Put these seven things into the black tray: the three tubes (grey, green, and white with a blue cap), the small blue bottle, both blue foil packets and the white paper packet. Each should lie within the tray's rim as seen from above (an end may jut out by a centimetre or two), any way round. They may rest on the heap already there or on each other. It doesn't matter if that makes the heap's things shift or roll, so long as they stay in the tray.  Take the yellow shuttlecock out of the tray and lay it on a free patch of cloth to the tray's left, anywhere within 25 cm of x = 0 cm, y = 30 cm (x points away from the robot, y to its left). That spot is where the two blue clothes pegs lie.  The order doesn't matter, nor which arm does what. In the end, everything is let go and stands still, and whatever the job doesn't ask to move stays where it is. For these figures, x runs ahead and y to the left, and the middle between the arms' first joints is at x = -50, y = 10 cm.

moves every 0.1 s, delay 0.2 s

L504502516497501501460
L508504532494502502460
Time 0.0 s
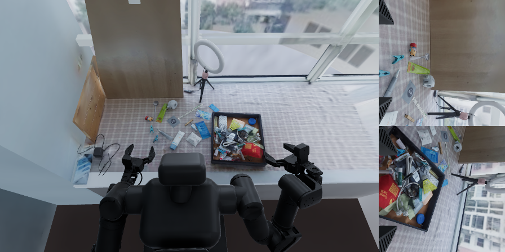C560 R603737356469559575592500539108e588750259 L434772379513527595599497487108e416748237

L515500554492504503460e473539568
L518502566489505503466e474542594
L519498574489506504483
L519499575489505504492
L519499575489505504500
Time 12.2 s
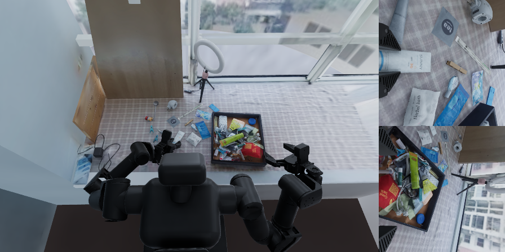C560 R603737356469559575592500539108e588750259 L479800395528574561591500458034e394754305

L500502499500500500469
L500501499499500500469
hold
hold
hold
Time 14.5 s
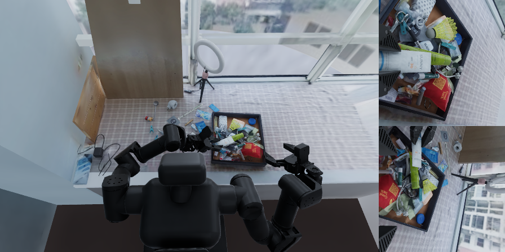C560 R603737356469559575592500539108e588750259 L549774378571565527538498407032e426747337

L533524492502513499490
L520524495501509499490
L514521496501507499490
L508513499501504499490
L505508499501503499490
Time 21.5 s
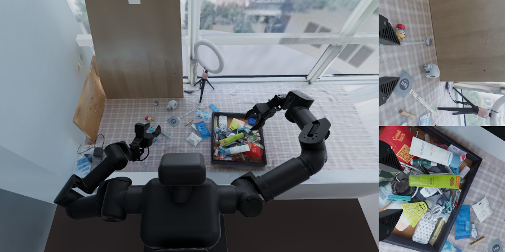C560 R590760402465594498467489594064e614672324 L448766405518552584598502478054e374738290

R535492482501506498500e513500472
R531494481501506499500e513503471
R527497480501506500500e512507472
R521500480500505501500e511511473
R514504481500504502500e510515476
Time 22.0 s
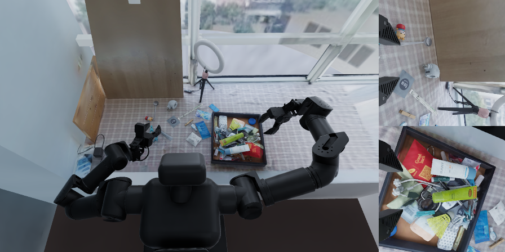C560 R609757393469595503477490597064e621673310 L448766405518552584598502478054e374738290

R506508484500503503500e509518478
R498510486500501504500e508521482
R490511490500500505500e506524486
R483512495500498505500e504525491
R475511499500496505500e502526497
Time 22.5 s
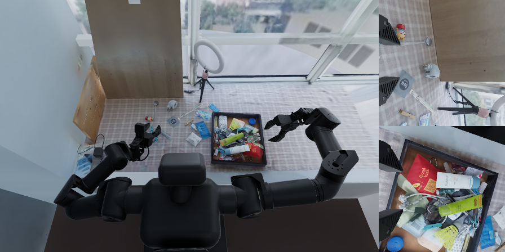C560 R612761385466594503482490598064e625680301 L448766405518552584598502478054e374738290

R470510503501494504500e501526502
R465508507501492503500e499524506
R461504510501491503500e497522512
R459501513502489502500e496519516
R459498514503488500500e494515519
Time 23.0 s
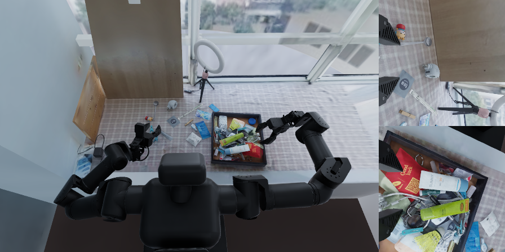C560 R599767385460592499474489596064e625692301 L448766405518552584598502478054e374738290

R459494516503488499500e493510522
R460491516503488498500e492506524
R463488516503488496500e491503525
R466486516504488495500e491500524
R469485515505488495500e491496524
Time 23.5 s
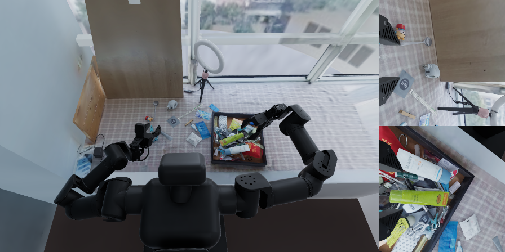C560 R579765392463593494453487587064e622698312 L448766405518552584598502478054e374738290

R473484513504489494500e491493522
R477483513504490493500e491491521
R480483512504491493500e491490519
R484484510504492493500e492490516
R488486509504493493500e493490513
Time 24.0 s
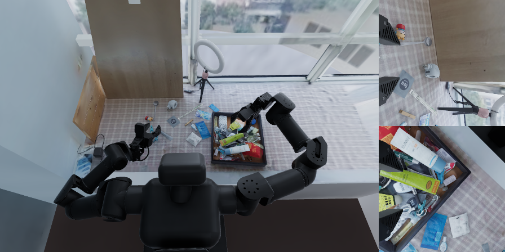C560 R568759398473596495438487578064e618696322 L448766405518552584598502478054e374738290

R490488507504494494500e494490511
R493490505503495495500e495491508
R495492504502497497500e496494506
R497495502e498496504
R499498500e499498502
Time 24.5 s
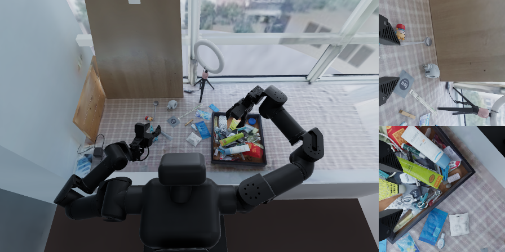C560 R563753402483599498430489570064e615692327 L448766405518552584598502478054e374738290

hold
hold
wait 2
R502513504497500499493 L486500504500497499500
R505526509495500499493 L471500508501494499500
R508541513492500499494 L457501511501490499500
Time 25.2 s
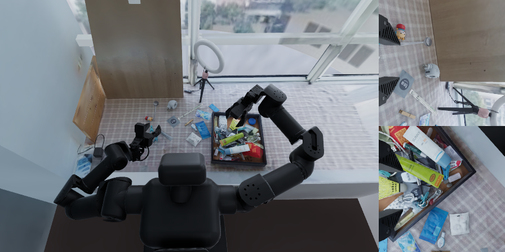C560 R562752402484599498429489570063e614692329 L447766405518551584598502478054e374738290

R510548514491501499500 L451502511500489499500
R508548511493501499500 L454502510500490499500
R506544507495501499500 L460502510500491500500
R504539503497501499500e487507513 L471502507500493500500e501502493
R502536501e490506509 L476501506500494500500e502503494
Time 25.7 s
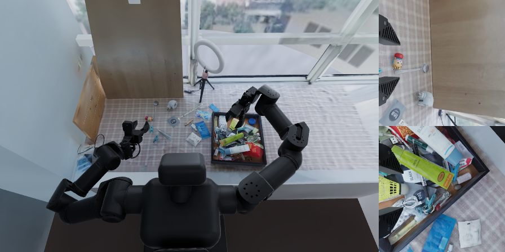C560 R566773409485598487429499571057e606698339 L425766411504550587600500495054e371734285

R503528500 L484501503500496499500
R502522500 L490501502
R501516498 L496502500
R501510498 L498501500
R501505500500499500460
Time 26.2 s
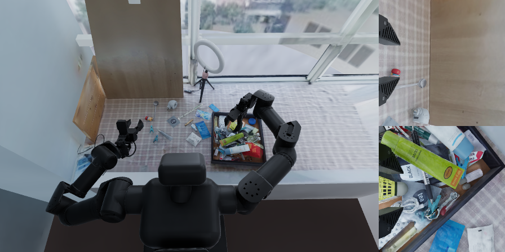C560 R566785409486598486430500571057e602701342 L418766413500549587600500501054e371734283

R501504500500500500460
R500503500500500500460
R501502499500500500467
R501501499500500500467
R501502499500500500467
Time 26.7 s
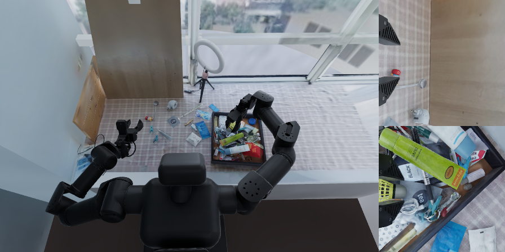C560 R566787409485598486429499571035e601702342 L418766412500550587600499501054e371734283

hold
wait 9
R496483499499504501490
R491466498498507503490
R464464493499509505490
R441472486499511506490
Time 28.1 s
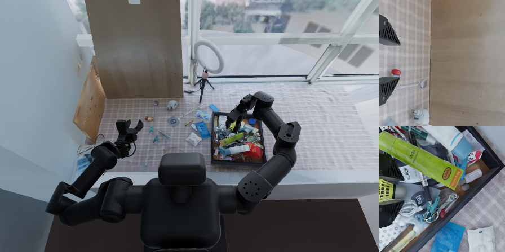C560 R566784408484598485432501573035e603701341 L418766412500550587600499501054e371734283

R426488478498509506490
R426499478498509506490
R425505476498509506490
R425506475498508505490
R424506475497508505490
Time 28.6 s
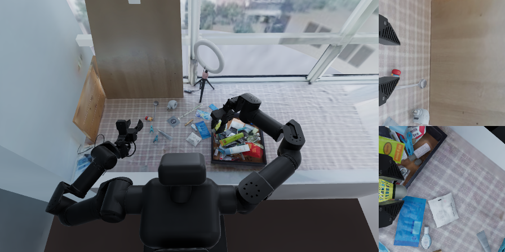C560 R537778400472595486449497586035e605699339 L418766412500550587600499501054e371734283

R423506475497508506490
R424506475498509505490
R425506475498509505490
R424505474497508506490
R425506474497508506490
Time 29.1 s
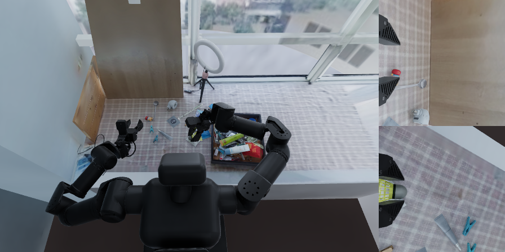C560 R496782388461591490468497595035e592705348 L418766412500550587600499501054e371734283

R430508476497507505490
R435509477497506505490
R447514482498507504490
R456517484498507504490
R470519488497506503490
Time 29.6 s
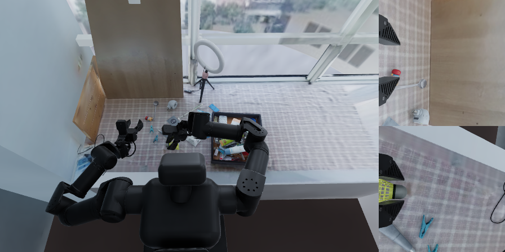C560 R467787379453588493480498598035e574716354 L418766412500550587600499501054e371734283

R480519492497505503490
R490514496499503502490
R494508497499502501490
R497504498499501500539
R499502499499500500539
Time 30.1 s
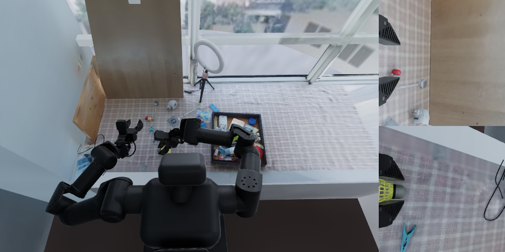C560 R455795375448585495489499599035e566725352 L418766412500550587600499501054e371734283

R500501499499500500536
R500500499500500500519
R500500500500500500506
hold
hold
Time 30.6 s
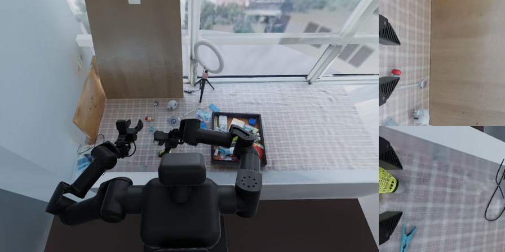C560 R455796375448585495489500599071e565726351 L418766412500550587600499501054e371734283

hold
hold
R500483502500507502500
R500467504501514503500
R500458523502523506500
R501459540502530508500
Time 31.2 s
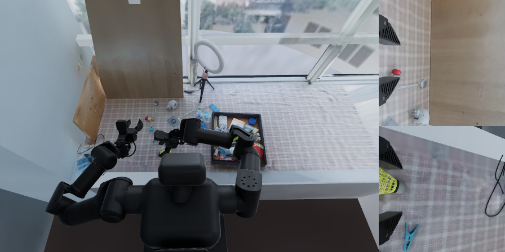C560 R456793376448585499496499600072e565728350 L418766412500550587600499501054e371734283

R504478550500528508471
R503495550499521507471e495507496
R507510547500519504476e499501499
R508512542501517503490
R505514526500514503500
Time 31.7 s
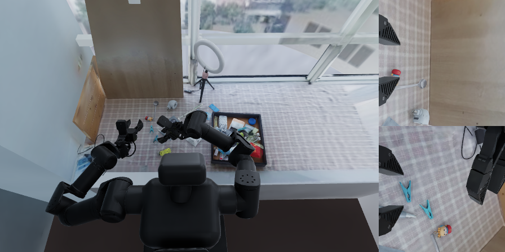C560 R458782397444579525539498592049e562736345 L418766412500550587600499501054e371734283

R502514516500512503500
R499510507500507502500
R500507503499504501500e501500499
R500502502e503497502
R501501502
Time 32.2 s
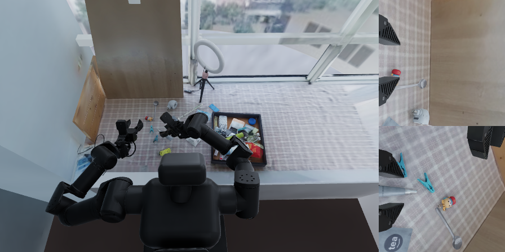C560 R459788408447577536556500583044e560740342 L418766412500550587600499501054e371734283

R500498502
R500498501
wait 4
R495511504
R490523508
R492530504
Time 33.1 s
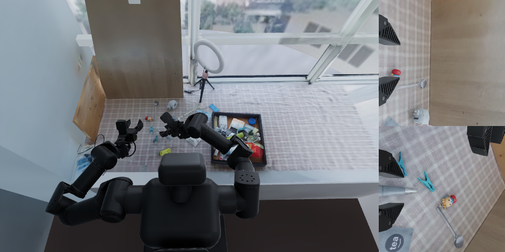C560 R459789409448577537558500582044e560739343 L418766412500550587600499501054e371734283

R495527501
R498519499
R499514497
R499507498500500500460e503497502
R499504498500500500460e504496503
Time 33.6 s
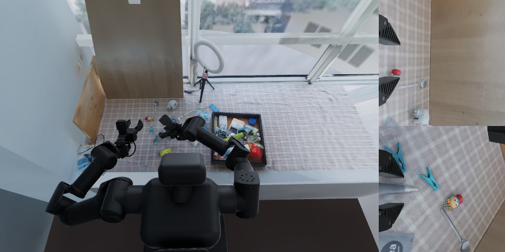C560 R457799411448577537558500582044e558740342 L418766412500550587600499501054e371734283

R502502501501500499466
R502501501500500500485
R501501500500500500490
R500500500500500500490
R500500500500500500490
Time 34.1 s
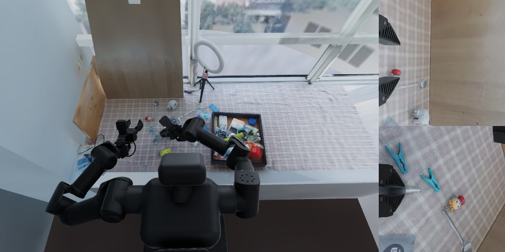C560 R457801410448577537558500582011e560739343 L418766412500550587600499501054e371734283

hold
R503484500500496500490
R506469499500493500490
R528458502501490500490
R548458501501488500490
R568471504502489500490
R571481501502489500490
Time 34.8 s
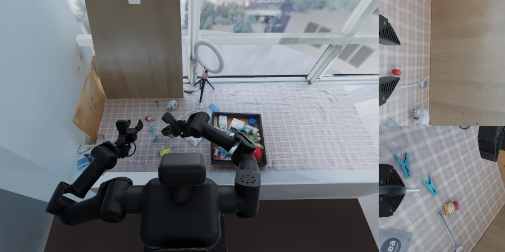C560 R463790408443577529547501588011e568733345 L418766412500550587600499501054e371734283

R575492498501490498490
R574491497501490499490
R574491497501489499490
R575493498501490499490
R574492498500490499490
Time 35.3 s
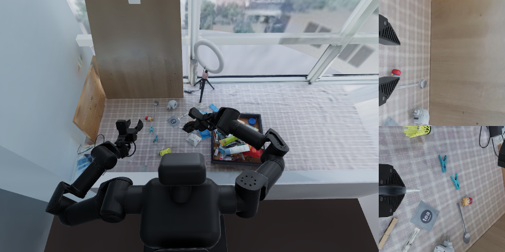C560 R501781407438576517526500597011e599718337 L418766412500550587600499501054e371734283

R575493498500490499490
R575493499500491499490
R574494498500491499490
R568498499500492499490
R562502499500493499490
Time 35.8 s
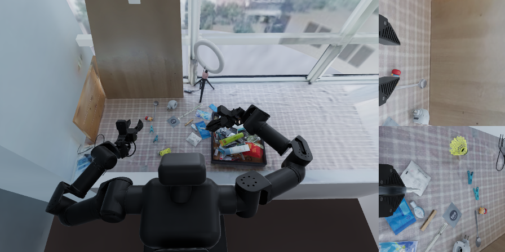C560 R533776405435576505508500600011e613709325 L418766412500550587600499501054e371734283

R550510497500493499490
R542516498500494499490
R528520498499495500490
R518521498499495500490
R509516498499497500490
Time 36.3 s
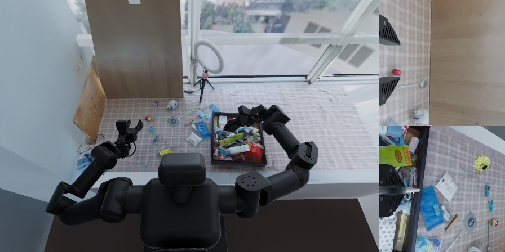C560 R558778404436577497494498600011e616708322 L418766412500550587600499501054e371734283

R505511498
R502506498499499500525
R501504498500499500525
R500502499500499499522
R500502499500500499509
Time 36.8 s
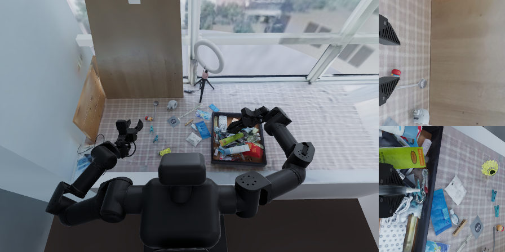C560 R562783404436576494490499600020e614710324 L418766412500550587600499501054e371734283

hold
hold
hold
hold
R496486499499507499500
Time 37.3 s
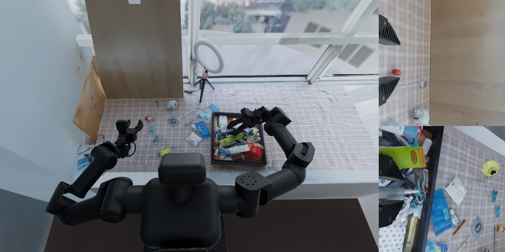C560 R562784404436577494490499599035e615709322 L418766412500550587600499501054e371734283

R492470499499515498500
R466471495500521497500
R441482493500524496500
R425500484499521496540
R425508486499519497540
R430513486499515498540
